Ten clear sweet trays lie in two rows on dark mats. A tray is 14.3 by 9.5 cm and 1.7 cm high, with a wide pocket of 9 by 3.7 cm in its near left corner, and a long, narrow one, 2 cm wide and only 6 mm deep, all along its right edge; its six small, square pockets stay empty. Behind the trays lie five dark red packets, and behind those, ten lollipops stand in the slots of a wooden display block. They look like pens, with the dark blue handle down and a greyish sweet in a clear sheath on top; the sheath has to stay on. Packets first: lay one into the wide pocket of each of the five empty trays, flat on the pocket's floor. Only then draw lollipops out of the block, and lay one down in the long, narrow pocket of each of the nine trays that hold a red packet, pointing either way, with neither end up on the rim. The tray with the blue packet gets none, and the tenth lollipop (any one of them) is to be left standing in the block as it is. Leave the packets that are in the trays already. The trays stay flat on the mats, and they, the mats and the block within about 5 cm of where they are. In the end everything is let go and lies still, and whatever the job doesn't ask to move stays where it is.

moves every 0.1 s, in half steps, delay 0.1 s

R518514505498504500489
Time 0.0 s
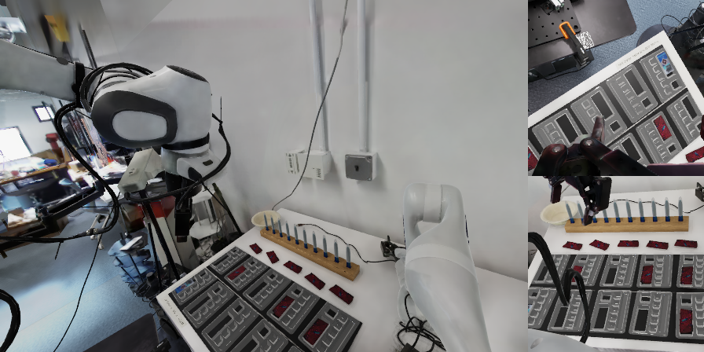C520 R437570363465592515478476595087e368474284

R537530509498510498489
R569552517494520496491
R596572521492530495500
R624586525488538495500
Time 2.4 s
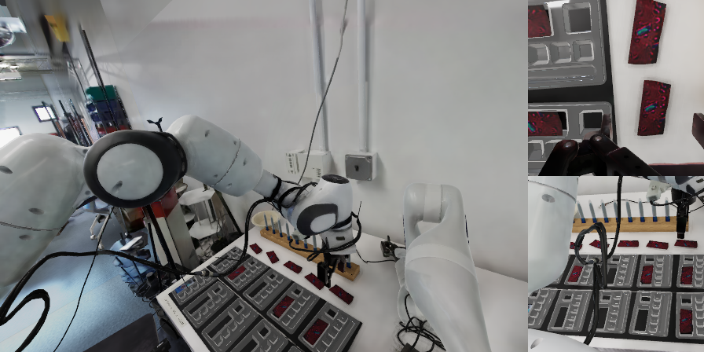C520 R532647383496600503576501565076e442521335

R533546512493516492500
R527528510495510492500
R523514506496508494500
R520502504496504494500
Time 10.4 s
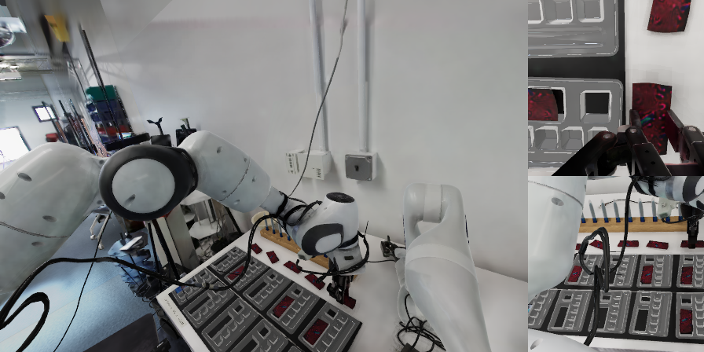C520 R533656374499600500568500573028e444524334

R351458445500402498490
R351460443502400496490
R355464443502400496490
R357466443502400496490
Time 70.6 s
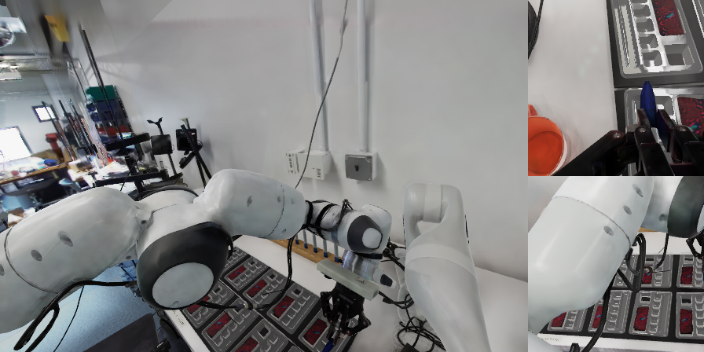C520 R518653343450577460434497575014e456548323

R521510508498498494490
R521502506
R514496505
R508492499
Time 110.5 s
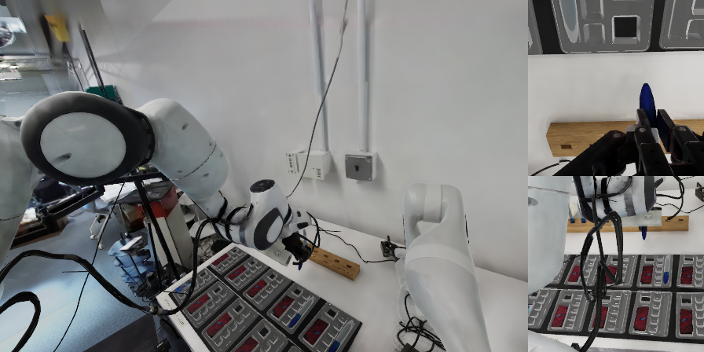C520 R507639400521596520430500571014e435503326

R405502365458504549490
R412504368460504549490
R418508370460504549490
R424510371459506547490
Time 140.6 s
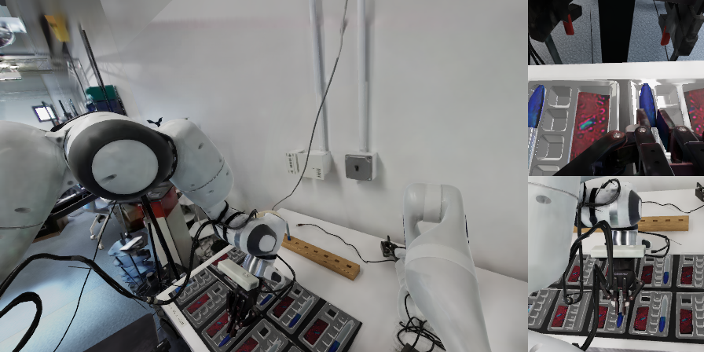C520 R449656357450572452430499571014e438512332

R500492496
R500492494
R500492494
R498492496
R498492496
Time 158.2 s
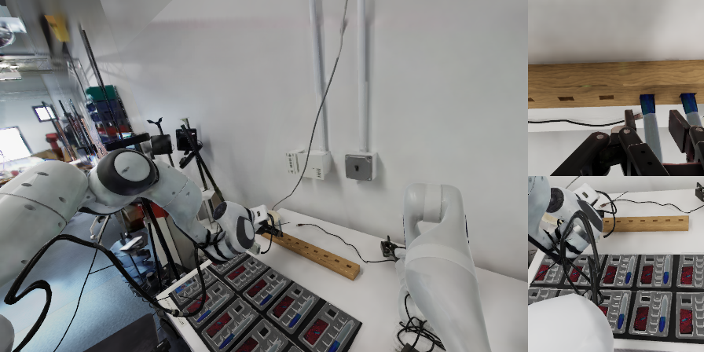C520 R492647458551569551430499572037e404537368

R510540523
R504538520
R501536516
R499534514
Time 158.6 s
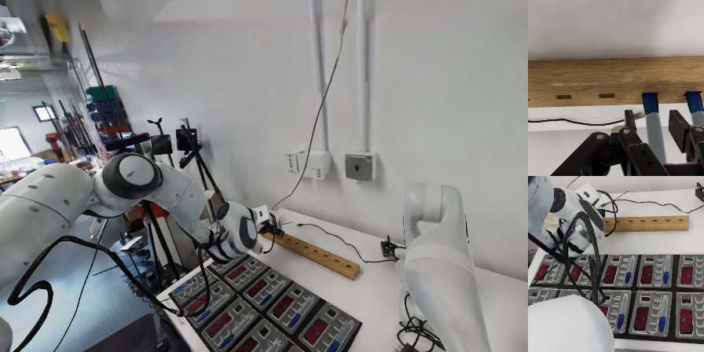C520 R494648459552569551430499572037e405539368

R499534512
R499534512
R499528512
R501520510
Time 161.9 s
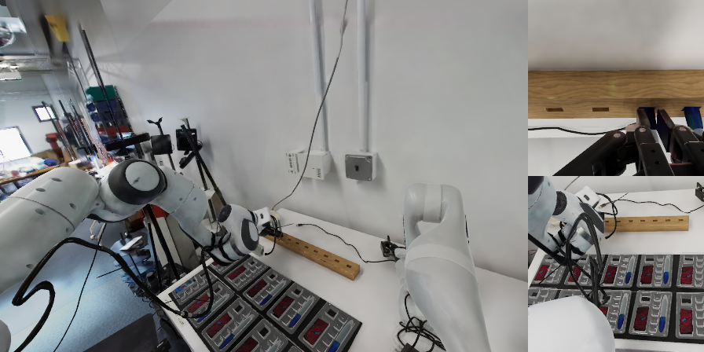C520 R493652461550570551429500570014e407542369

R504498502502500500485
R502494502502500500485
R502482502
R502468502
R502454500
R502442500
R502438500
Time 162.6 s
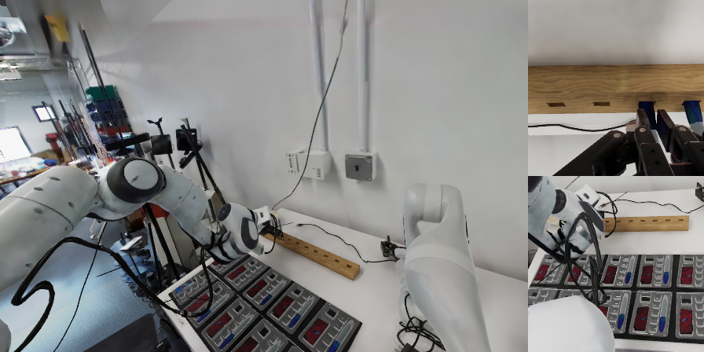C520 R494650461551569551429500571014e406540368

R500438500
R481444481487498511490
R463452461478498522490
R441462438465498537490
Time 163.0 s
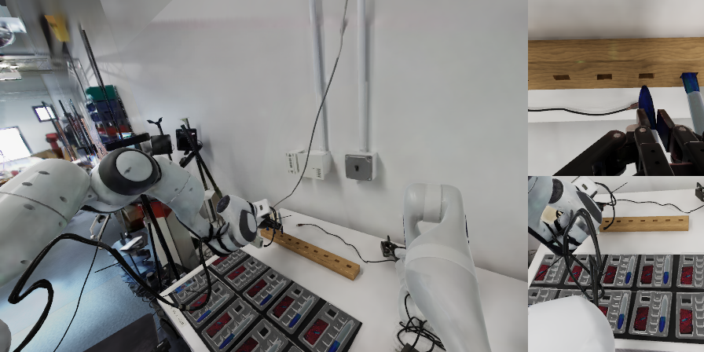C520 R494643461551571549430500572014e407533366

R430460425459498547490
R427460415456496552490
R429458411456494552490
R431468409456492552490
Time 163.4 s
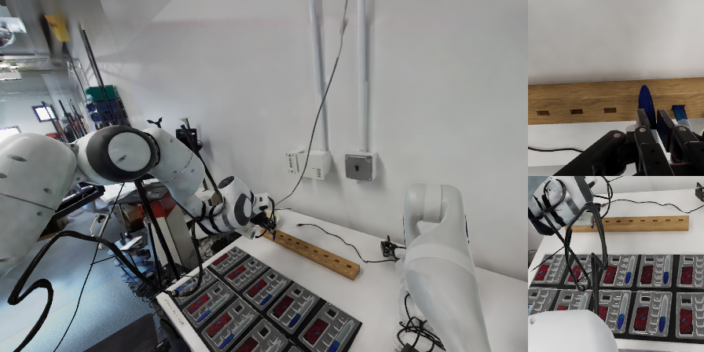C520 R485642450533590530432500574014e416517356

R435480411456494552490
R437492415458498553490
R446498420458500553490
R456502427460502553490
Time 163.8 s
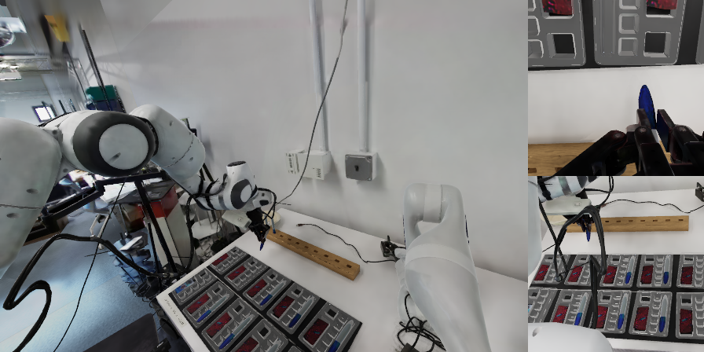C520 R473640435506600504431501573014e422509346

R467504432460502551490
R475514440460504551490
R480526443460504551490
R484540449462506551490
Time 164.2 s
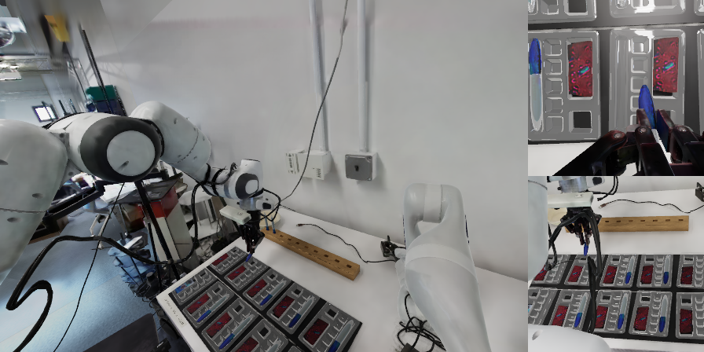C520 R462639419480596478431502572014e426512345

R488550453462508551490
R499556466465508545490
R508560475471508540490
R517560491482508527490
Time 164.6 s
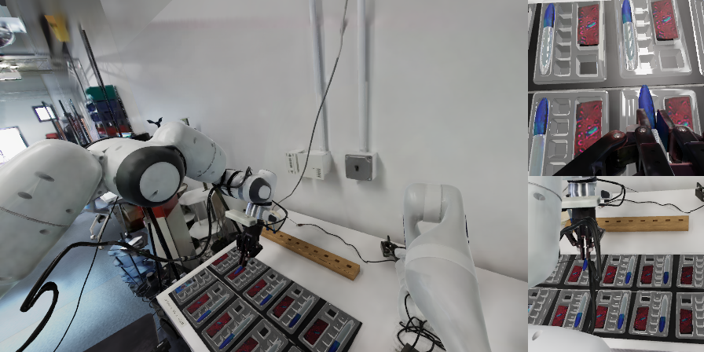C520 R455643408457580458431501572014e431526350

R522558498489508517490
R527550506496508506490
R529540512500506502490
R531528514504506498490
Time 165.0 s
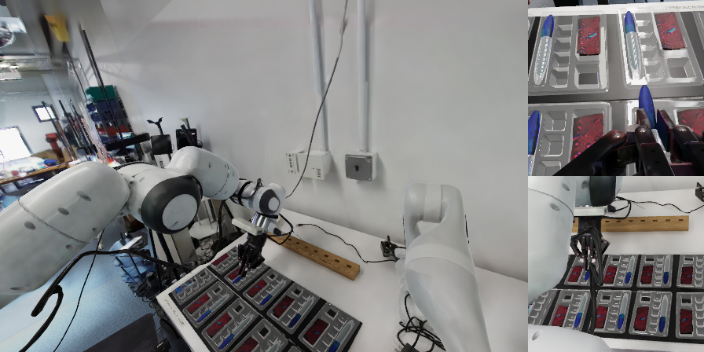C520 R453651405448571452432500573014e434540352

R531524516504506498490
R529516514504506496490
R529514514504506496490
R529512512504506496490
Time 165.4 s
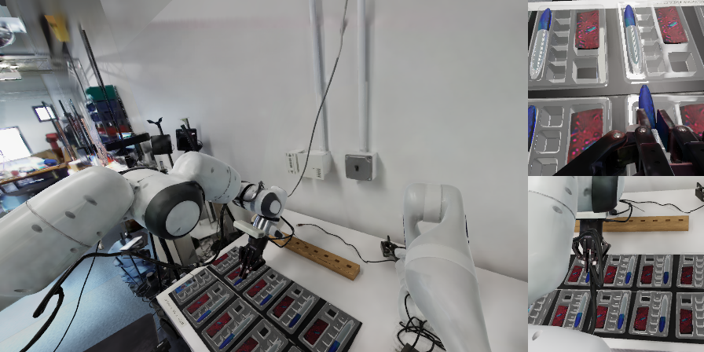C520 R453653405448571452432499573014e434543353

R529510512504504496490
R529510512504504496490
R527510512504506496490
R525510510502504496490
R523508506
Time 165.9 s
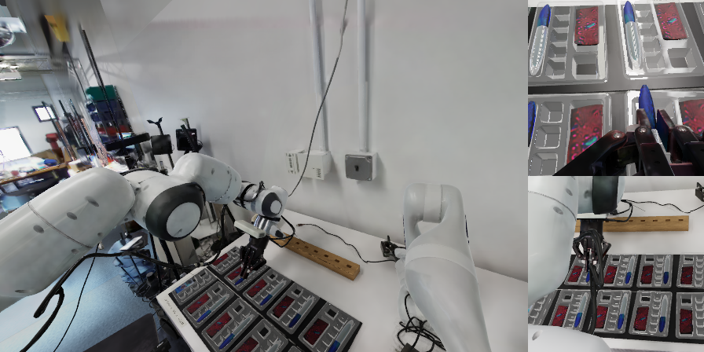C520 R454654406448571453432499574014e434544353

R516504503
R510500499
R506498498
R502496498
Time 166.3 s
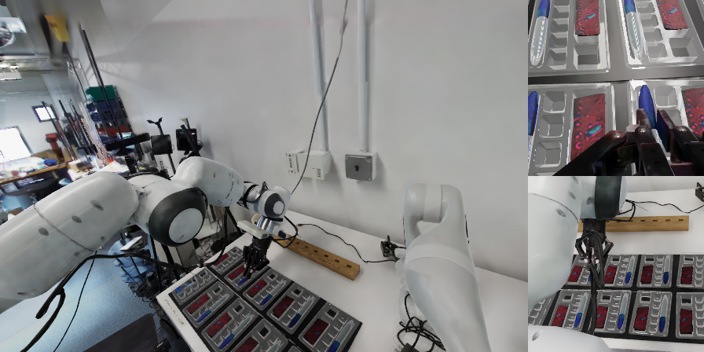C520 R457655407448572455434499575014e435547353

R498498498
R498498496
hold
R496498498
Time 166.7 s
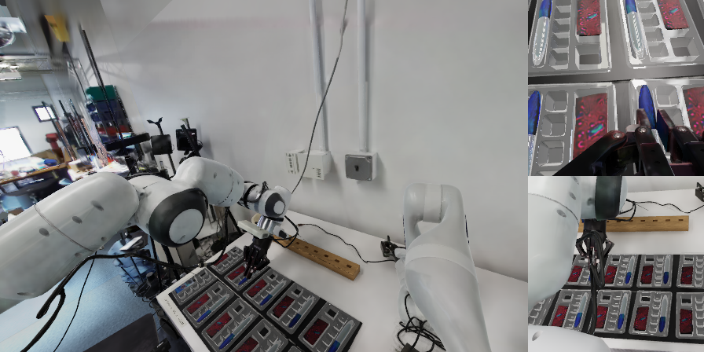C520 R457655407448572454434499575014e435547353

R496498498
R496498498
hold
hold
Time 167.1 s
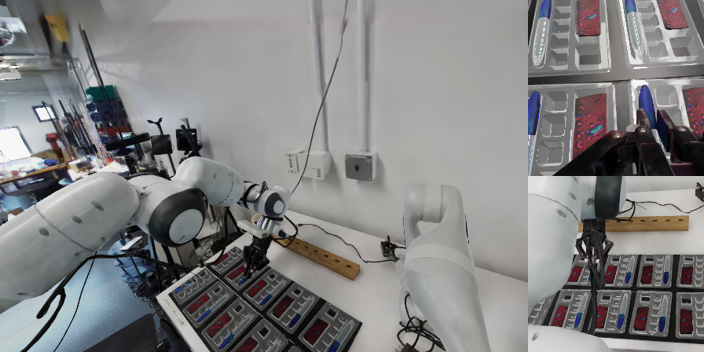C520 R457655407448572454434500575014e435547353

hold
hold
hold
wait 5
R502496500502500500523
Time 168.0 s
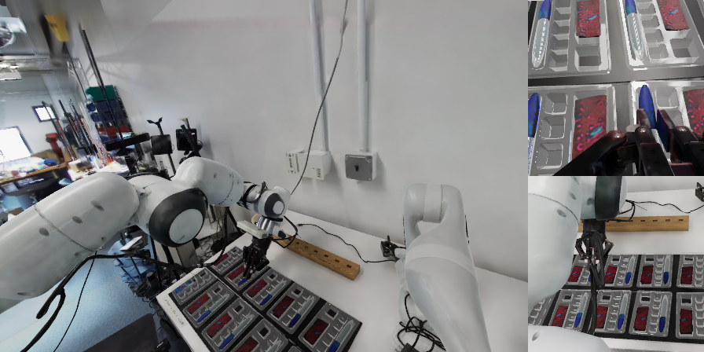C520 R457655407448572454433500575014e435547353

R502498500502500500523
R502500500502500500522
R502502500502502500514
R505488516508500493506
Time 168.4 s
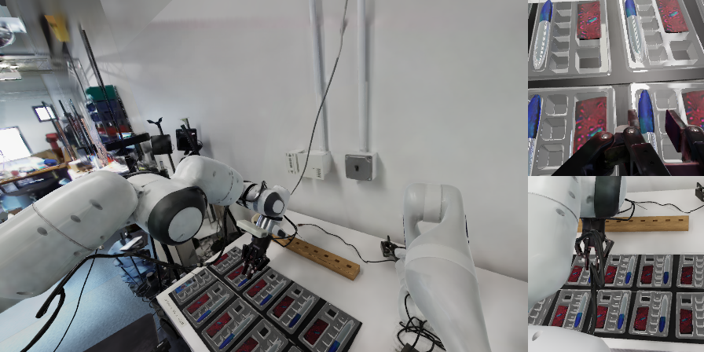C520 R457654407448572454433500574034e435545353

R506474530515500487500
R506460552526500472500
R503448566535500463500
R498446574541498455500
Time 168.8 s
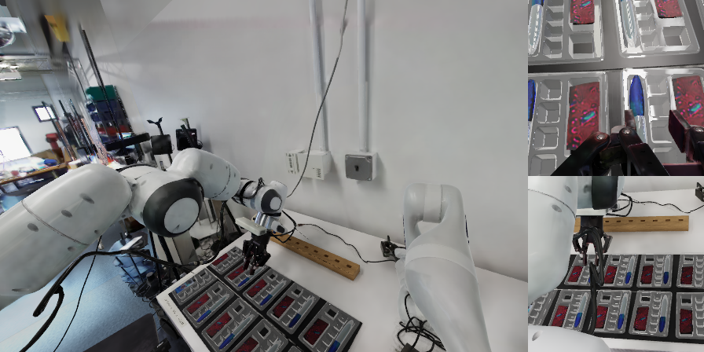C520 R459653413454580461434498575037e434539352

R494448573543498453500
R491460571542496451500
R491470569540498451500
R496480573540498451500
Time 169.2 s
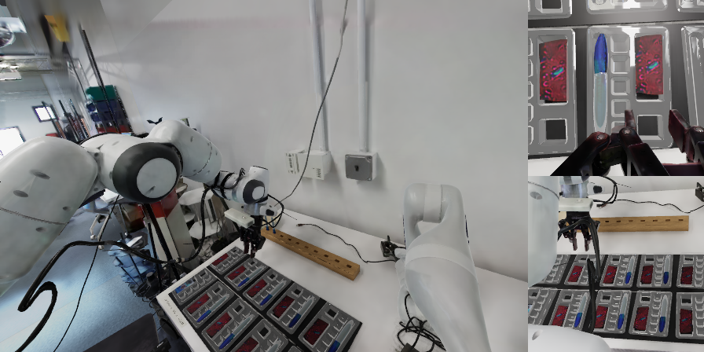C520 R460646427476595482433497574037e428521349

R500486576542498451500
R508490578542498449500
R514492581542500449500
R518496583542500449500
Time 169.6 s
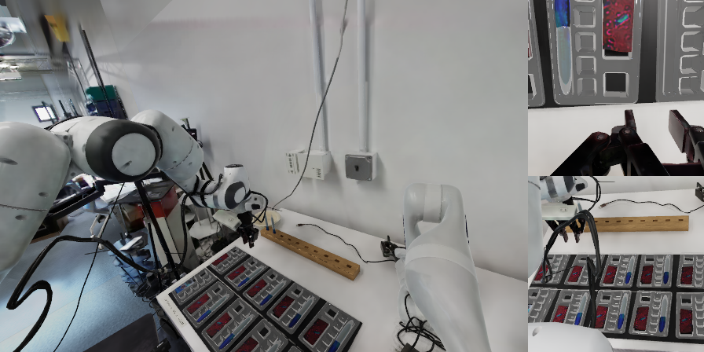C520 R460644440501600505431497572037e421512349

R521498589544500450500
R527502592544500450500
R531506596544498450500
R538518599544498448500
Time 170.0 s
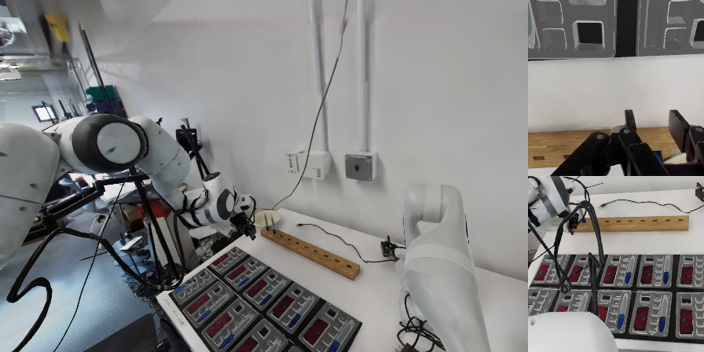C520 R462643452525593527431498572037e410512355

R540528605544496448500
R544538607544494448500
R547542613542492447500
R545542611531490458500
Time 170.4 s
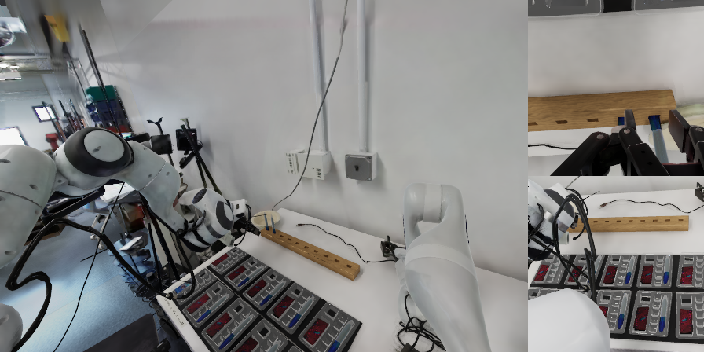C520 R468644460545577544433497574037e393524367

R534542608520488470500
R523540596511486481500
R525528586507490487500
R524518574505492492500
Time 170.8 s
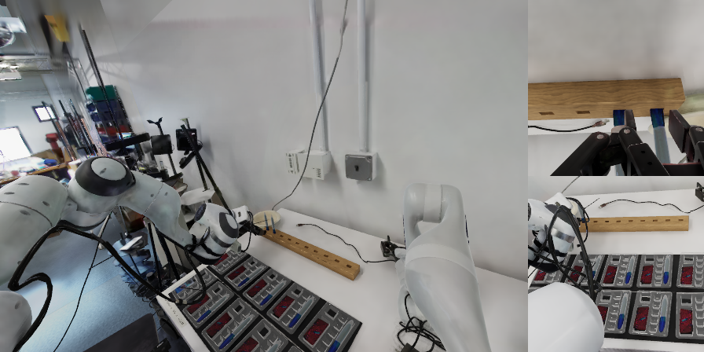C520 R474649468554567551431500573037e385543373

R519518567506492494500
R512520557504494496500
R504526552502494496500
R496526546500494496500
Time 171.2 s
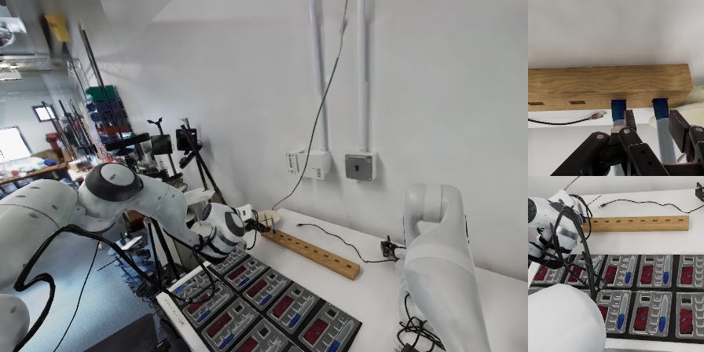C520 R478649472554565553430499572037e388547373

R491526543
R489524539
R489522537
R489522535
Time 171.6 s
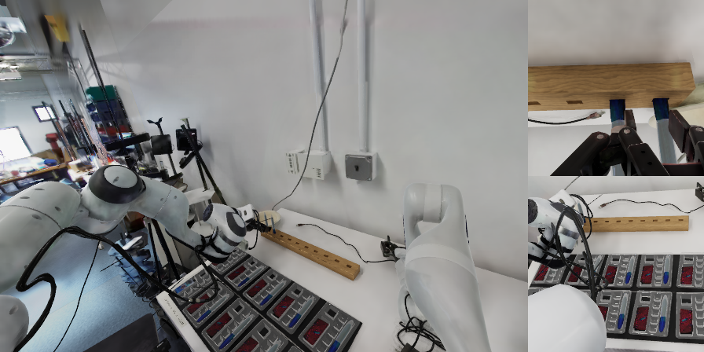C520 R479649473554564554430499571037e389549373

R488522533
R487516535
R487504537
R489492535
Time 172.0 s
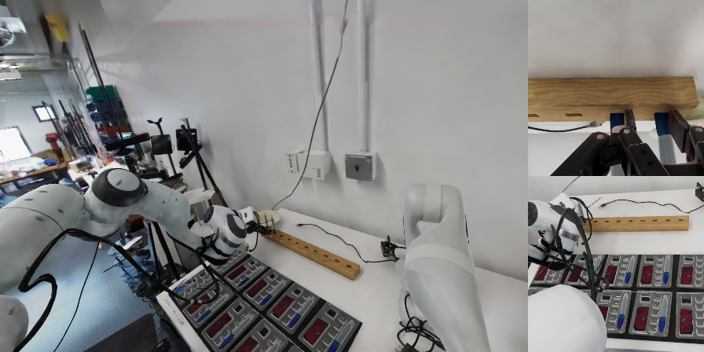C520 R479654473555565553430501571037e390551373

R492486529
R493488517
R498490506
R500494498
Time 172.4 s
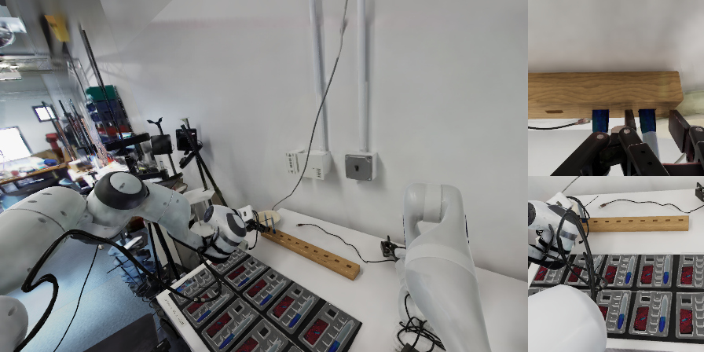C520 R477653478554564555429500570037e390553373

R502496496
R502498494
R500498496
R498498496
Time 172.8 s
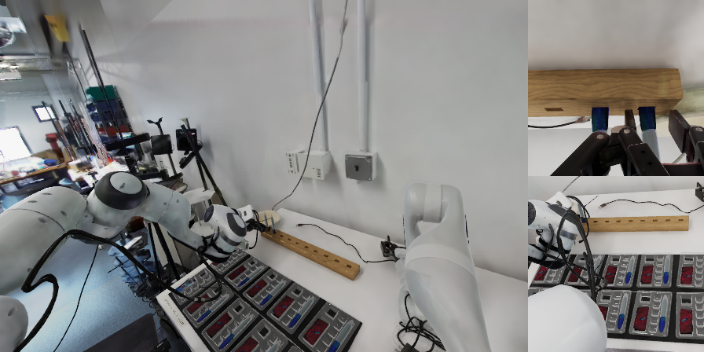C520 R478652478554564555429500570037e390553373

R498498496
R498498496
R498498496
R498498496
R498498496
R498498496
R498498496
R498498496
R498498498
R498496498
R498496500
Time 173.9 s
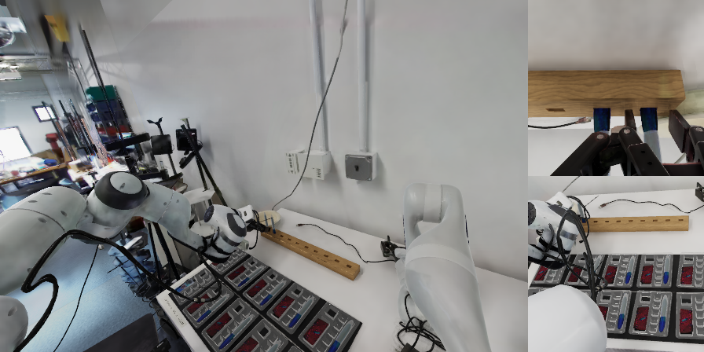C520 R478653477554564555429501570037e390553373

R498496500
hold
hold
hold
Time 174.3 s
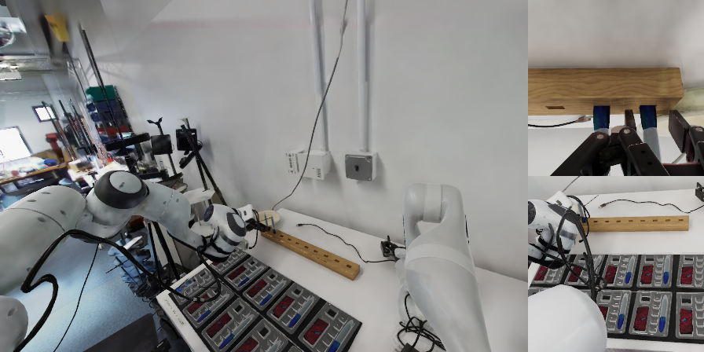C520 R478652477554564555429500570037e390552373

hold
hold
R500500500500500500463
R500500500500500500463
R502500500500500500466
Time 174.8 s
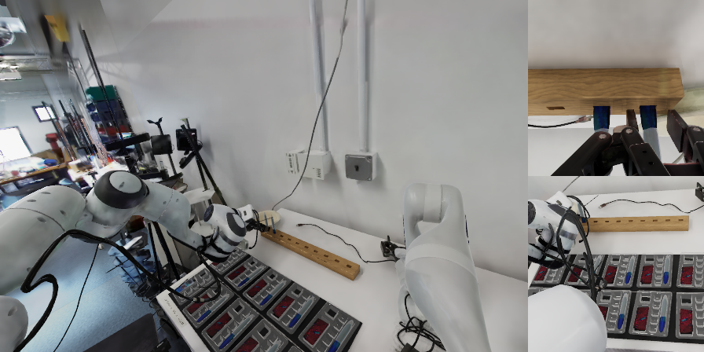C520 R478652477554564554429500570029e390552373

R500502500500500500475
R500500500500500500484
R502500500500500500485
R500498500500500500485
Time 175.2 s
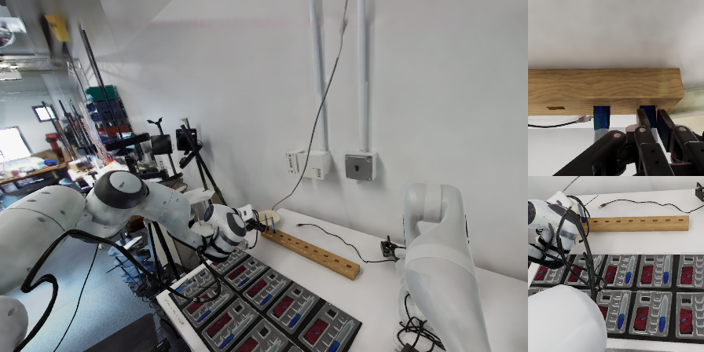C520 R478652477554564554429500570014e390552373

R500494500500500500485
R502482500
R502468500
R500456500
R500448500
R498446498
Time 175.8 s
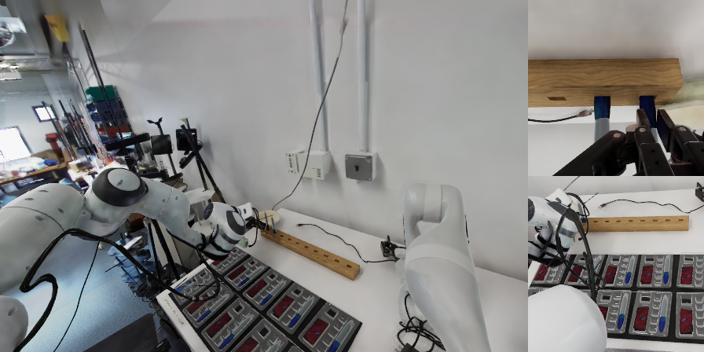C520 R478649478554564555429500570014e390550373

R498448496
R480454477487500511490
R465460459476500522490
R449468440463500535490
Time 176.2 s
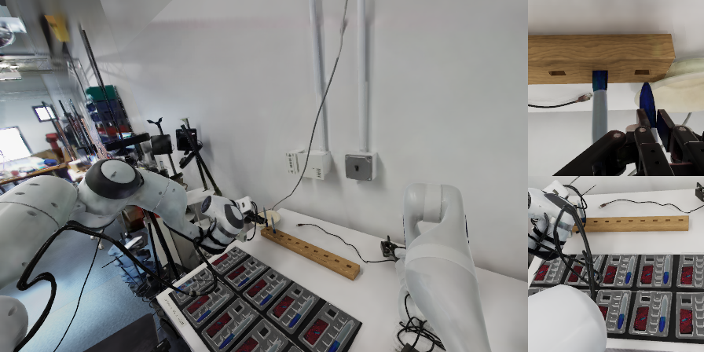C520 R477642477553565554429500570014e391541372

R442462428453500544490
R440458420450498550490
R439460414450498550490
R443474406450498550490
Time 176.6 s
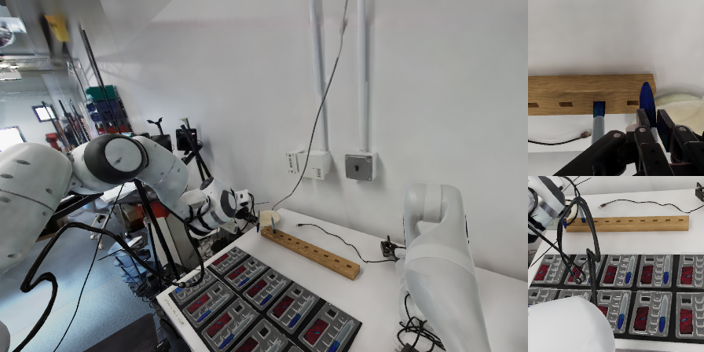C520 R467640470536586537429500571014e404522363

R446494402450500550490
R448514402448502552490
R451520405448504552490
R459524413450506552490
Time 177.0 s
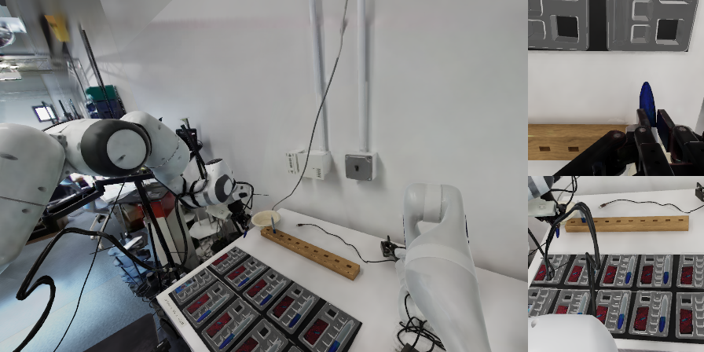C520 R454637456512598513427500569014e413512354

R466522422450508550490
R471530430450508550490
R473540436450510552490
R478554444452510552490
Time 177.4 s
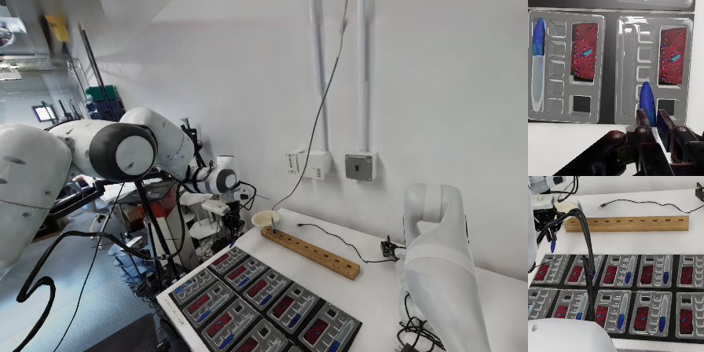C520 R443638442487598485426501568014e417515353

R482562447452512550490
R491568459455512546490
R498570468459512541490
R509570481470512528490
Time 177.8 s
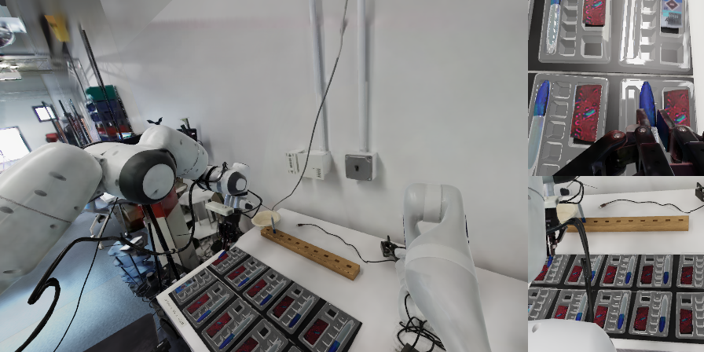C520 R435642432464585462426499567014e421529358

R515568491481512517490
R522560496488512507490
R522548500492510501490
R524536500494510496490
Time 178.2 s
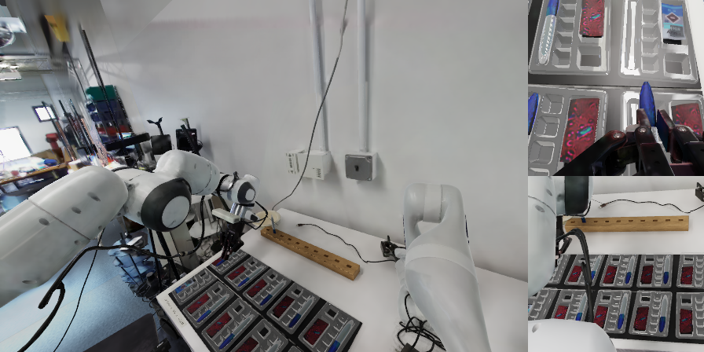C520 R433650429455577456427496568014e423544361

R526530500494508496490
R526524498494508496490
R528520496494508494490
R528518496494510494490
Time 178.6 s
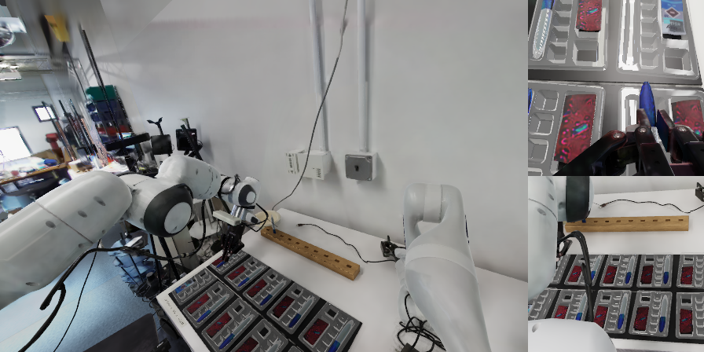C520 R433653430454577456427496568014e423547362

R528518494494510494490
R528516494494510494490
R528518494494510494490
R528516496494510494490
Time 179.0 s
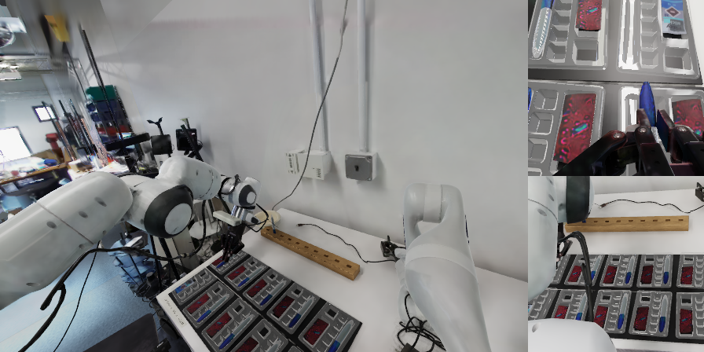C520 R433653430454577455427496569014e423549362

R524510500496508494490
R519500507498506496490
R511492509
R505490510
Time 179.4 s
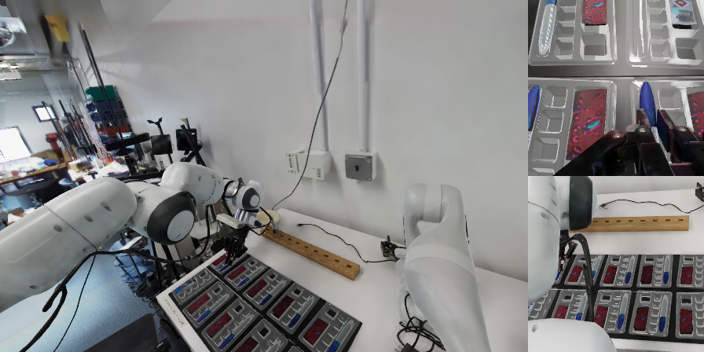C520 R436656428453576455430499571014e424552362

R500492506
R496496502
R494500498
R496502496
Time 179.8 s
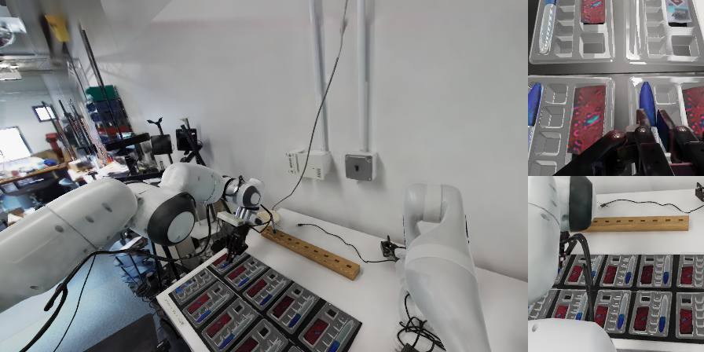C520 R437655430454577455430499572014e423553362

R498502496
R500502496
R500502496
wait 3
R500498498500500500540
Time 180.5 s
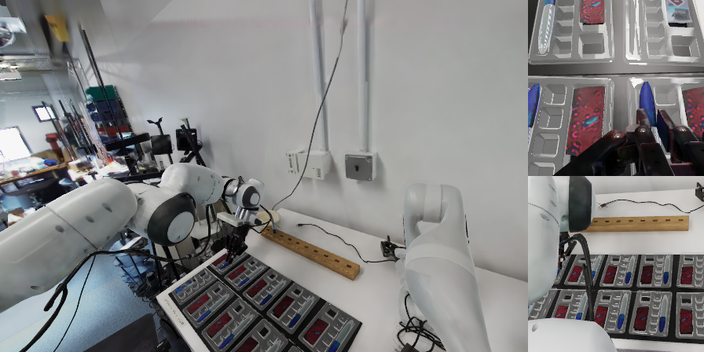C520 R436655430454576455430500571014e423553362

R500498498500500500540
R500498498502500500540
R500498498502500500536
R502476496502500498528
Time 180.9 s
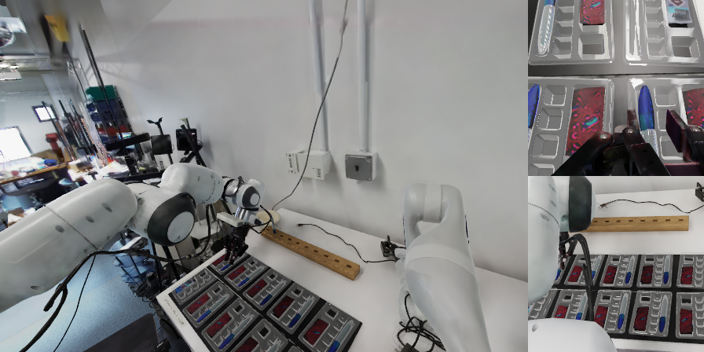C520 R436655429454576455430500571036e423553362

R504454496504500498519
R510420479509500491511
R513394465515500485500
R519370430521500480500
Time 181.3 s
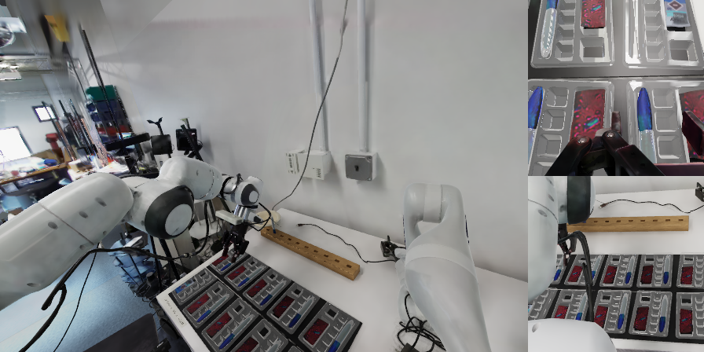C520 R437651430455578457430499571060e424545360

R518354396522498476500
R504362343516496479500
R472398286509492483500
R446448245503488486500
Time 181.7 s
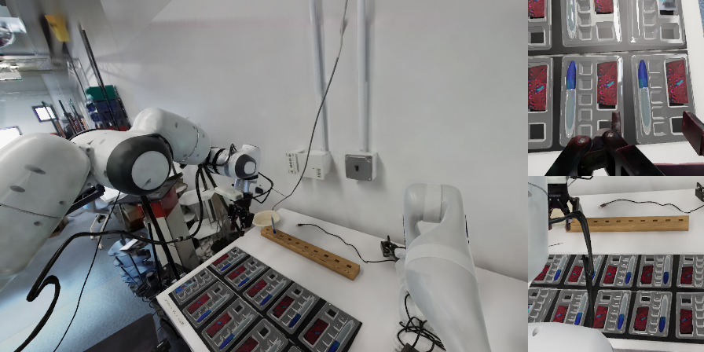C520 R451622434469592476433496574060e423516350

R437476228503488486500
R435492228501488486500
R434496236501488488500
R429508259497490492500
